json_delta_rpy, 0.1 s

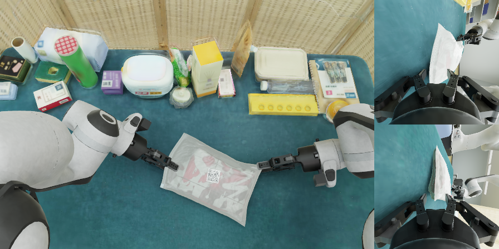R 459 -218 47, -20 90 -38, -8 38 92, 53. L 436 73 38, -25 -79 -56, -17 -54 83, 60. Camera 272 10 866, 35 2 -94, 9 -100 1

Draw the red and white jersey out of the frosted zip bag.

{"right": {"position": {"x": -0.4, "y": 1.9, "z": -0.9}, "grip": 0.57}, "left": {"position": {"x": -2.4, "y": -6.3, "z": 0.0}, "rotation": {"roll": -0.2, "pitch": 0.1, "yaw": -0.1}, "grip": 0.71}}
